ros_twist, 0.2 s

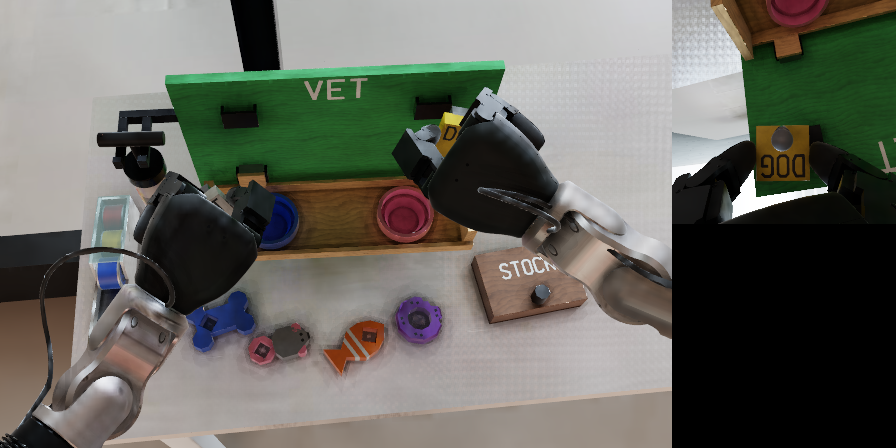R 380 -87 243, 82 -7 -57, 20 97 16, 39, tips -13 59 129, -14 107 127, -47 42 59. L 350 141 194, 74 6 -67, 39 -85 35, 40, tips 8 60 125, 9 108 133, 45 42 55. Camera 51 56 776, 43 -4 -90, -10 -100 0

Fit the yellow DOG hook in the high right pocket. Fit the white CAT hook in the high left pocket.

right_twist: {linear: {x: 0.041, y: 0.045, z: 0.030}, angular: {x: -0.45, y: -0.60, z: 0.37}}
right_gripper: {position: 0.022}
right_thumb: {thumb_x: 0.000, thumb_y: 0.000, thumb_z: 0.000}
right_index: {index_x: 0.000, index_y: 0.000, index_z: 0.000}
right_middle: {middle_x: 0.000, middle_y: 0.000, middle_z: 0.000}
left_twist: {linear: {x: 0.065, y: -0.044, z: 0.082}, angular: {x: 0.54, y: -0.46, z: -0.51}}
left_gripper: {position: 0.022}
left_thumb: {thumb_x: 0.000, thumb_y: 0.000, thumb_z: 0.000}
left_index: {index_x: 0.000, index_y: 0.000, index_z: 0.000}
left_middle: {middle_x: 0.000, middle_y: 0.000, middle_z: 0.000}
